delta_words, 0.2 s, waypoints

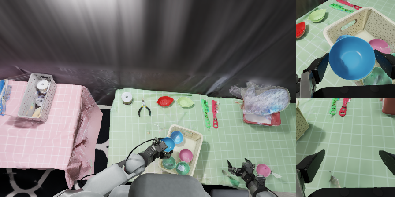R 493 1375 172, -11 70 71, 99 1 14, 100. L 110 1343 252, 57 70 44, 62 -1 -78, 81. Camera 1485, 0 93 37, 100 0 0

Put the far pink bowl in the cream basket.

R right 36 down 3 near 14 cw 2 open 1 L right 21 down 1 away 6 cw 3 close 21
